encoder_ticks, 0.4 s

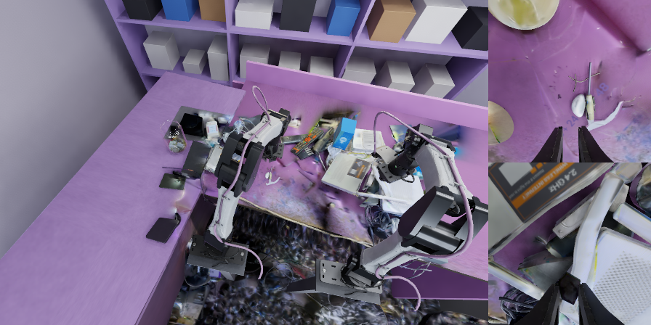R joints -15 99 83 -64 2 -44, 340 -328 125, 15 -8 -99, 47 -87 14, 13. L joints -19 118 95 -65 -1 -16, 378 104 64, 3 1 -100, -4 -100 -1, 11. Camera -121 114 831, 52 10 -85, 18 -98 0
1874,3178,2992,1318,2072,1542,13,1834,3389,3126,1303,2037,1863,11

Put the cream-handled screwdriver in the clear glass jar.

1756,3242,3072,1330,2063,1535,0,1803,3453,3119,1341,2048,1843,10
